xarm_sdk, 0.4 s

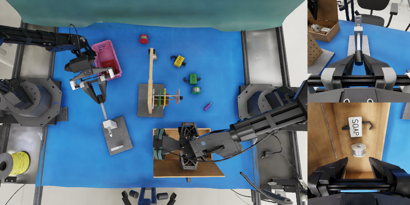R -156 -136 72, 0 1 -100, 100 0 0, 51. L 2 180 113, -88 -32 -34, -34 94 0, 18. Camera -132 -15 771, 19 0 -98, 2 -100 1
right.set_servo_cartesian([-156.1, -136.2, 72.2, 180.0, -0.4, 89.8])
right.set_gripper_position(663)
left.set_servo_cartesian([2.0, 180.1, 113.1, 180.0, -69.9, -160.2])
left.set_gripper_position(231)

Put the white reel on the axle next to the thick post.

right.set_servo_cartesian([-155.0, -139.4, 64.0, 180.1, -0.6, 89.7])
right.set_gripper_position(647)
left.set_servo_cartesian([1.8, 180.1, 113.3, 180.0, -70.0, -160.3])
left.set_gripper_position(187)
